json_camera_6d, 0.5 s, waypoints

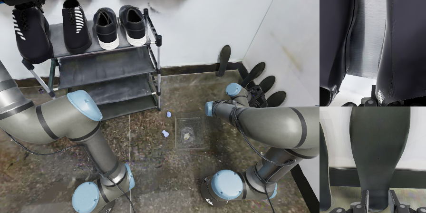R 628 0 1049, 79 29 53, 11 79 -60, 32. L -479 -383 657, -13 14 98, -91 37 -17, 11. Camera 1007, -1 -57 -82
{"right": {"position": [0.628, 0.000, 1.049], "rotation": [0.598, -0.532, -0.599, 0.108, 0.794, -0.598], "gripper": 0.032}, "left": {"position": [-0.479, -0.383, 0.657], "rotation": [0.386, 0.919, -0.082, -0.913, 0.369, -0.173], "gripper": 0.011}}

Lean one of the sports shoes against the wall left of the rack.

{"right": {"position": [0.628, 0.000, 1.049], "rotation": [0.598, -0.532, -0.600, 0.108, 0.795, -0.597], "gripper": 0.031}, "left": {"position": [-0.562, -0.328, 0.593], "rotation": [0.823, 0.565, 0.062, -0.560, 0.825, -0.074], "gripper": 0.000}}
